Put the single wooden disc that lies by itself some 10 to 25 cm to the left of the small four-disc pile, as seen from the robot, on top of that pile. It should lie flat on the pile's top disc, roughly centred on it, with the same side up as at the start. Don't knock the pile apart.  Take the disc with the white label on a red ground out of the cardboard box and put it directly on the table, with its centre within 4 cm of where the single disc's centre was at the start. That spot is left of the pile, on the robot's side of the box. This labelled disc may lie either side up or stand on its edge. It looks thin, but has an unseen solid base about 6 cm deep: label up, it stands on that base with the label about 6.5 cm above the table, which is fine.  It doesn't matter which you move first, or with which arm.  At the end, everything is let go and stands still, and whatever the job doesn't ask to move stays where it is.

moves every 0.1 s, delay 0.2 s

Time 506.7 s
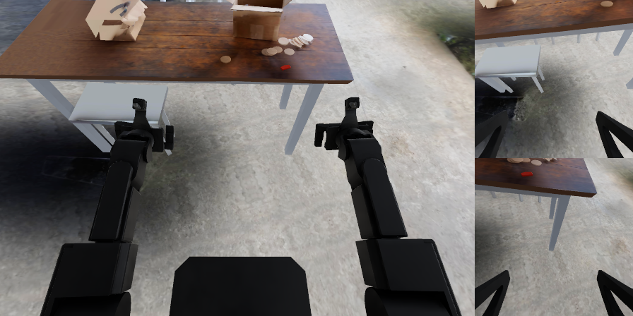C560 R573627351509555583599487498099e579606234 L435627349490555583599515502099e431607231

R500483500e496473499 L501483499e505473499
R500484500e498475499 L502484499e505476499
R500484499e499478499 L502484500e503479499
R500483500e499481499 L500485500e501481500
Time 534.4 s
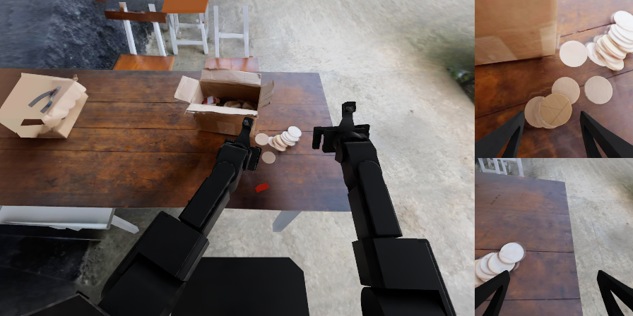C560 R573630351510555583599487497099e578606234 L503641337516583553596500471062e450606250

L477420515497496501500
L475428528495495500500
L467442539492493502500
L465469555490493503500
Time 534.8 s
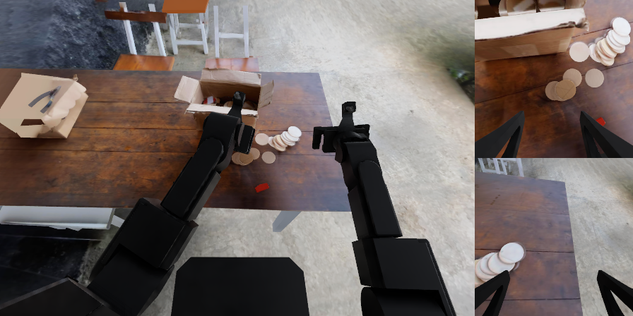C560 R573630351510555583599487497099e578606234 L495616341513590541597498475062e444599263

L466493564489495506500e477451568
L472516559485495506500e493453557
L474522557484495507500
L479520547486495504500
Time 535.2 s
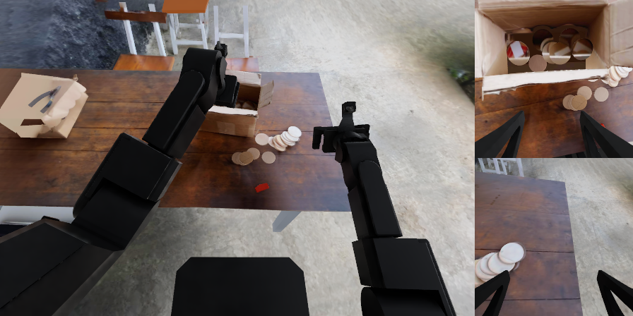C560 R573630351510555583599487497099e578606234 L485610362508595530598498480062e440586283

L486517538488496502500
L500513522491498500500
L502510512492498500500
L506507503495499499500
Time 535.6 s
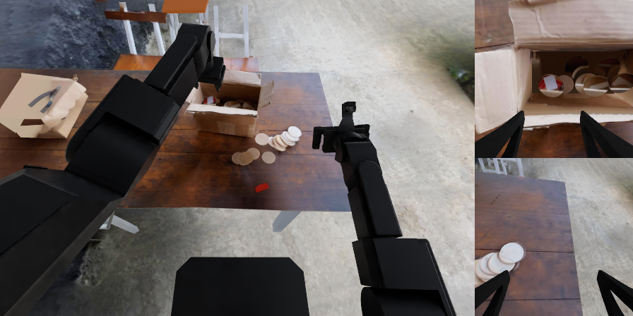C560 R573630351510555583599487497099e578606234 L475616380500599516599502486062e442571298

L508504499
L511501497
L512499498
L512499498e502499501
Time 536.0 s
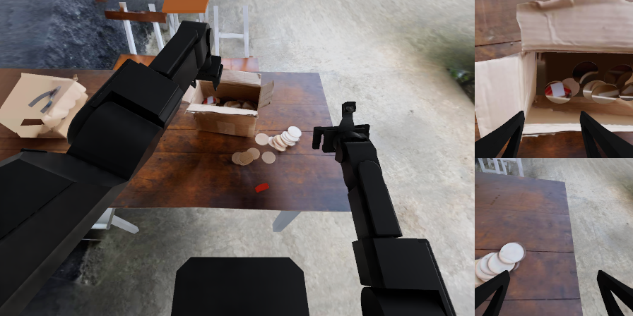C560 R573630351510555583599487497099e578606234 L474617380499599513599502487062e444567301

L510500498
L503499500
L501498501
L502498500
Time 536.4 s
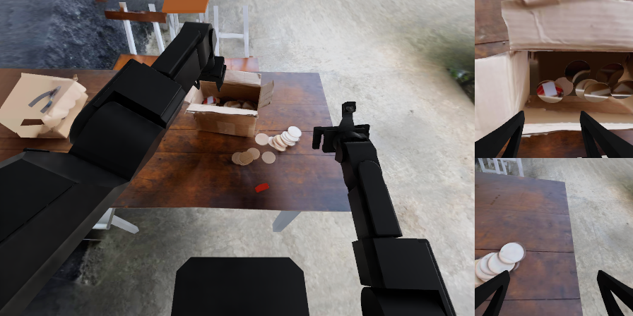C560 R573630351510555583599487497099e578606234 L477617380502599513599500486062e445567301

L502499500
hold
hold
hold
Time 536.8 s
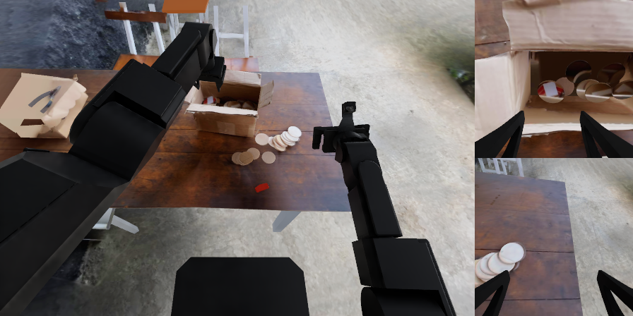C560 R573630351510555583599487497099e578606234 L477618380501599513599500486062e445567301

hold
L500498501
hold
hold
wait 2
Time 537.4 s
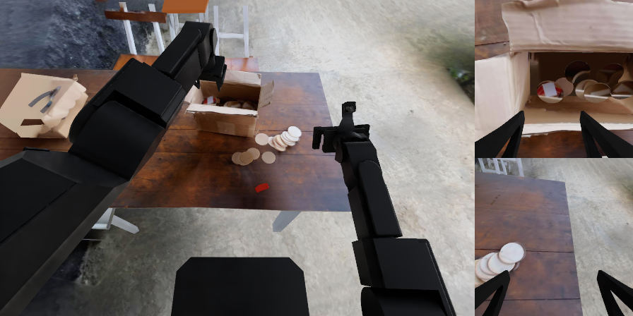C560 R573630351510555583599487497099e578606234 L477617380502599513599500486062e445566301

hold
L499503500
L499506499
L498508498
L498511497
L497513497
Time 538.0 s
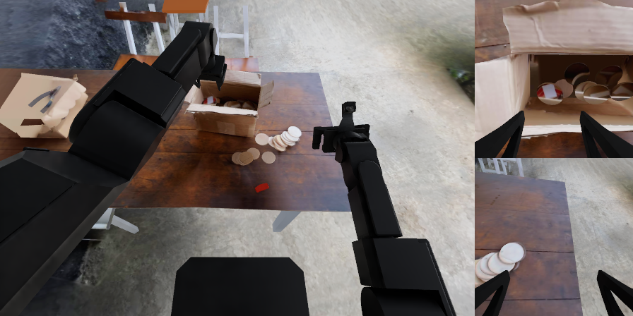C560 R573630351510555583599487497099e578606234 L477617381502599515599500486062e445566301

L498514496
L499513496
L500513496
L500513496e498497501
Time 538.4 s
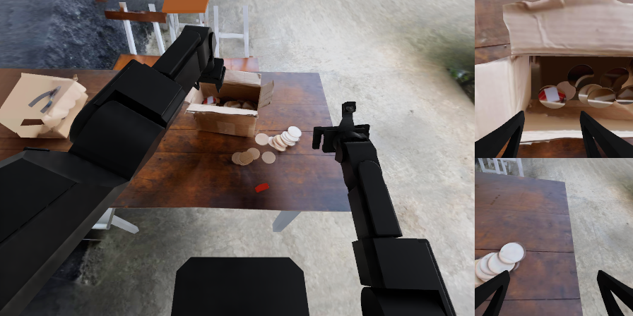C560 R573630351510555583599487497099e578606234 L476620381502599515599500486062e445566301

L499513495e497497501
L492511498500500503500
L491509500
L492511499
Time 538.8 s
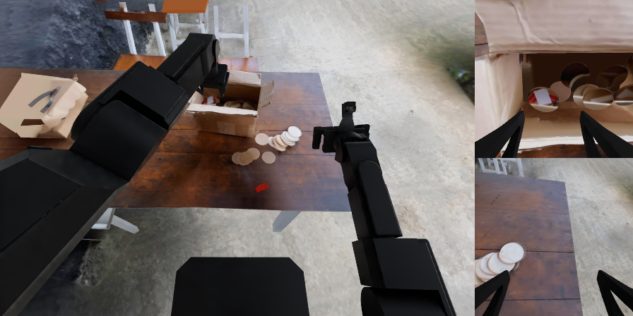C560 R573630351510555583599487497099e578606234 L479624380503599514599499485062e446566301

L491513498
L492512497
L495510498
L497510498
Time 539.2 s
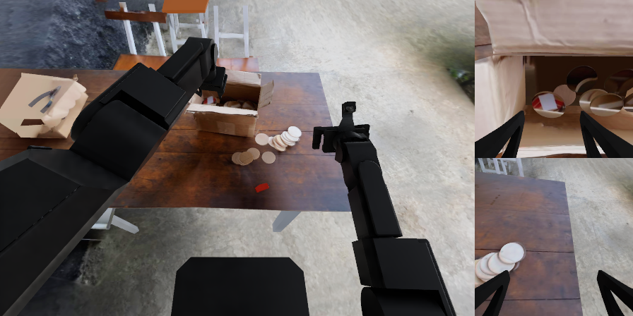C560 R573630351510555583599487497099e578606234 L477627381502599515599500486062e446566302

L499511497
L500510498
L500509498e503494504
L499509498
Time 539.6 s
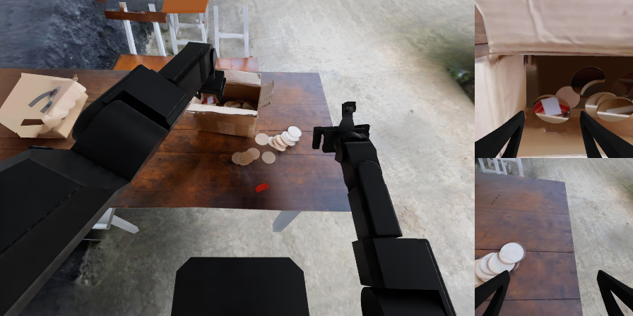C560 R573630351510555583599487497099e578606234 L477630380503599515599499486062e446565302

L493508500499501503500
L493509499
L497510499
L500509498
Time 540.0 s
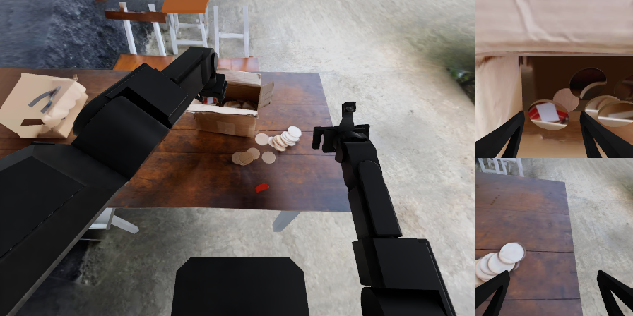C560 R573630351510555583599487497099e578606234 L476633380502599514599500486062e447564303

L499506497499499501489
L498503498499500501489
L498502498499500500493
L498502499
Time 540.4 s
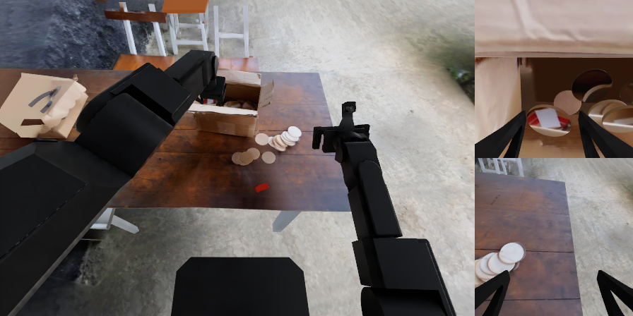C560 R573630351510555583599487497099e578606234 L477634380502599514599500486051e449563303

L498502499
L498502499
L500501499500500500485
L500500499500500500485
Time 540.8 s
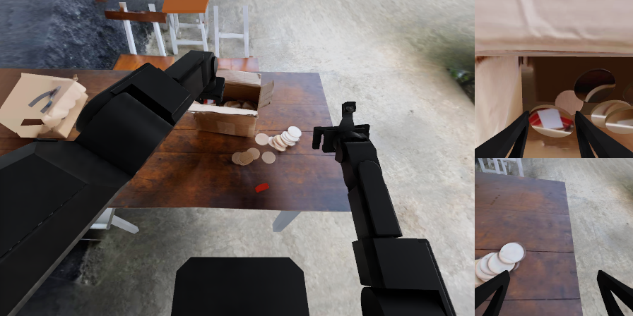C560 R573630351510555583599487497099e578606234 L476635380502599513599500486051e449563303

L501500499500500500491
L500500500500500500491
L500500499500500500491
hold
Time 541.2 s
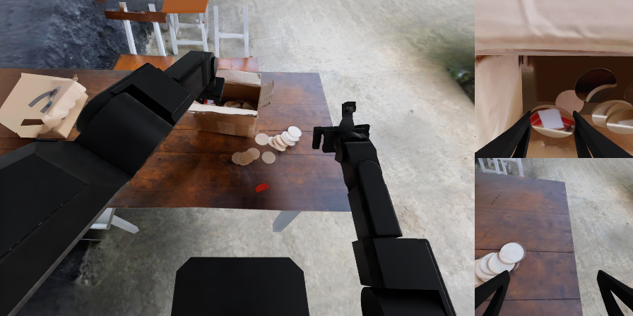C560 R573630351510555583599487497099e578606234 L476635380502599513599500486045e449563303

hold
hold
hold
hold
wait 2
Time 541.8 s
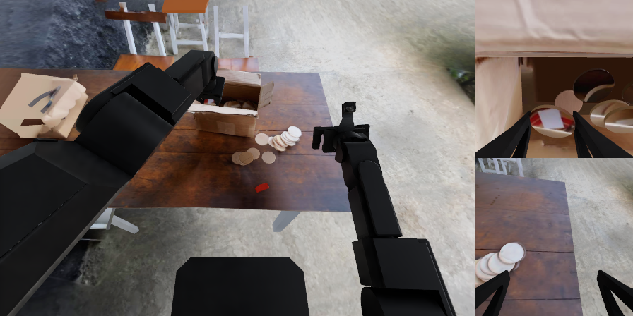C560 R573630351510555583599487497099e578606234 L477634380502599514599500486045e449563303

hold
L499497500
L499493500
L499483500
L499475500
L494457502
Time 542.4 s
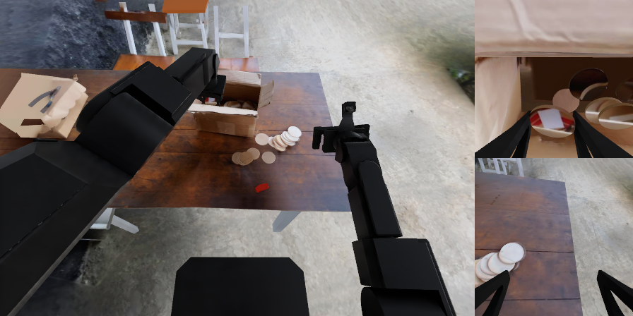C560 R573630351510555583599487497099e578606234 L479630380502599512599499485045e447564303

L491441503
L491432499504502500490
L490433492505504500490
L481455472508511502490
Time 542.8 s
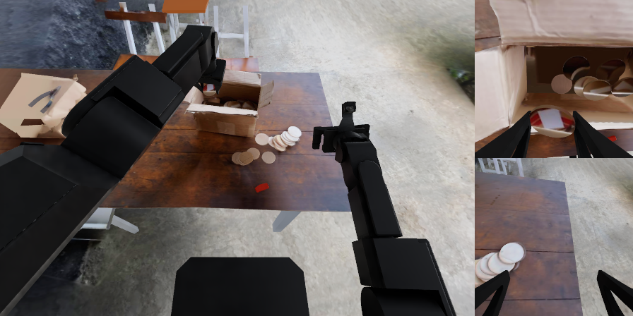C560 R573630351510555583599487497099e578606234 L478610376503599510599498486045e436562301

L468477455510517507490
L464491441508519508490e423490471
L472500434506519506490e434494465
L477510433506521506490
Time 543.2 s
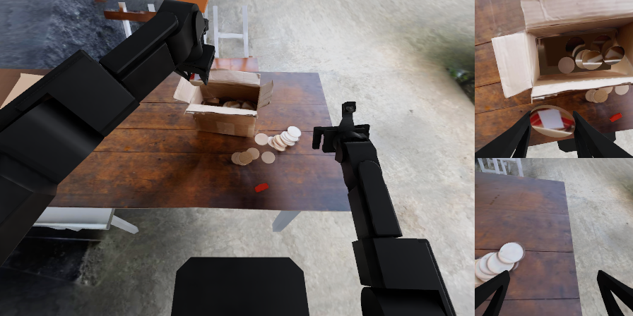C560 R573630351510555583599487497099e578606234 L467600360500598520594507468045e414559294

L477514435506522505490
L477532442503515504490
L479544449500507502490e470501468
L486558462498503501490e485506478
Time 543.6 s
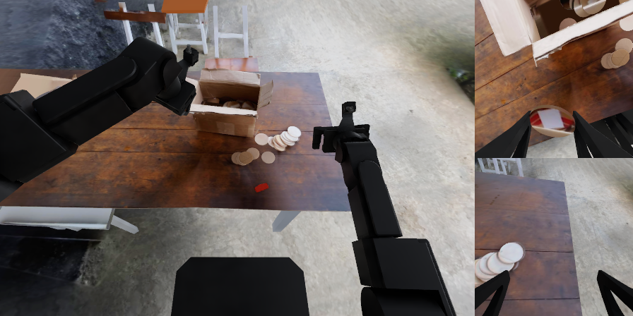C560 R573630351510555583599487497099e578606234 L459606341500596528585515449045e398560282

L486564472498502502490
L487567480498500502490
L484569482496498503490
L487550490496498503490
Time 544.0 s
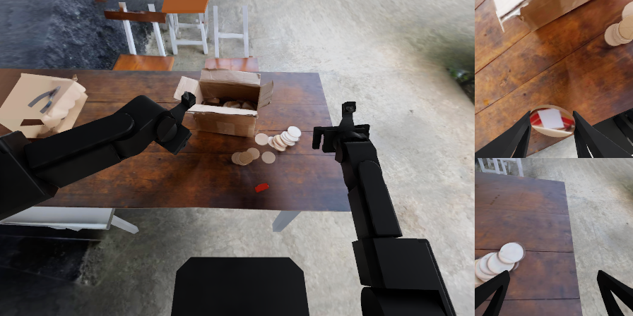C560 R573630351510555583599487497099e578606234 L456630329502595530583515446045e393565273

L494534495497498502490
L501518500
L500514498
L499511497
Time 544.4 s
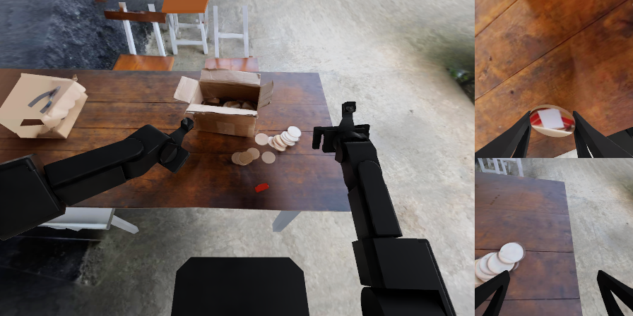C560 R573630351510555583599487497099e578606234 L454641328500596528583516447045e395569271

L499508497
L500507497
L501507497
L501507497
